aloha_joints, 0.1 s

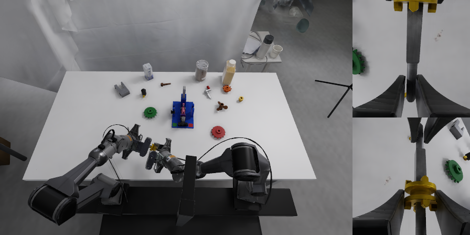R joints 101 111 -51 78 -40 -88, 172 117 88, 68 52 -52, 72 -33 61, 33. L joints -25 58 -26 0 32 89, 205 203 98, 43 -19 -88, -80 37 -47, 10. Camera -173 38 927, 52 -2 -85, -1 -100 2
[-0.445, 1.020, -0.451, -0.004, 0.559, 1.556, 0.09, 1.762, 1.936, -0.894, 1.364, -0.705, -1.536, 0.32]

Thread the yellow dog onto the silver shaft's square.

[-0.446, 1.021, -0.451, -0.013, 0.559, 1.552, 0.00, 1.777, 1.912, -0.859, 1.359, -0.718, -1.523, 0.22]
